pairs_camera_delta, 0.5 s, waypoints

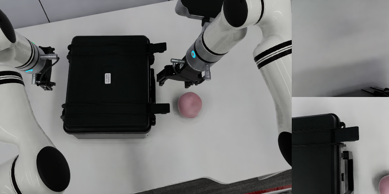R 72 -37 751, -26 30 92, 97 7 24, 61. L -229 -65 750, -2 6 100, 4 -100 7, 61. Camera 842, 0 -39 -92

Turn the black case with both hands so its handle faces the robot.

R: position x=+1 y=+7 z=+21 rotation rx=-0.2 ry=+0.0 rz=+0.6 | L: position x=-1 y=+5 z=+21 rotation rx=+0.0 ry=-1.0 rz=-2.4
